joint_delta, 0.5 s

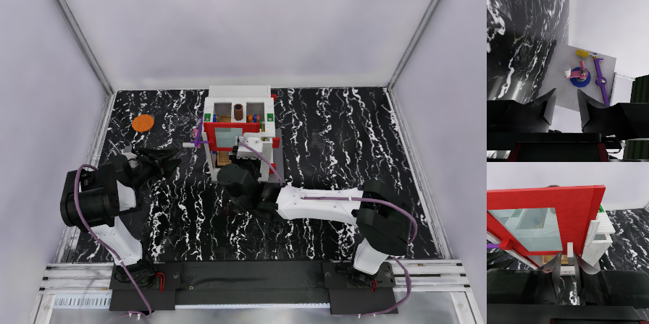R joints 67 97 62 14 68 22, 297 14 221, 99 -4 -12, -4 -100 -4, 24. L joints 13 100 22 60 44 -86, 359 248 102, 83 -52 -23, 27 1 96, 43. Camera -183 11 959, 52 1 -86, 0 -100 -1

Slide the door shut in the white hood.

R502500499498511500501 L500500500500500500499
